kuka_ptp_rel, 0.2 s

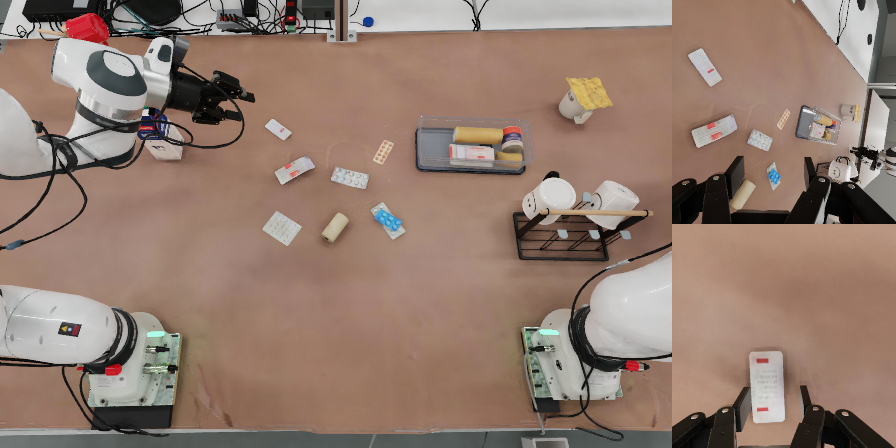R joints -17 38 -31 -114 33 142 84, 408 -968 30, 0 2 -100, -45 89 1, 51. L joints -10 -8 -11 -140 -74 139 21, 485 236 289, 20 -74 -64, 18 -61 77, 62. Camera -85 18 1038, 36 1 -93, 0 -100 -2

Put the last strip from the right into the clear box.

R: PTP_REL {A1 -0.31, A2 0.51, A3 0.35, A4 0.16, A5 0.34, A6 0.36, A7 -0.26}
R: GRIP(50.7)
L: GRIP(62.1)
